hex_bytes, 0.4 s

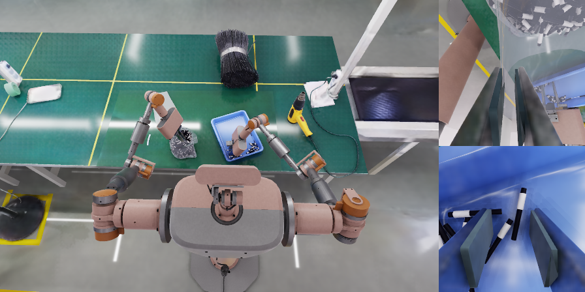R 50 1337 684, -33 94 -1, -3 0 100, 28. L -211 1182 676, 40 88 -27, 39 10 92, 8. Camera 1354, -1 88 47, 100 1 0

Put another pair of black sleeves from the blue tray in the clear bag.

80F7FB7FB80A80C809CBA800800800800800800F5C
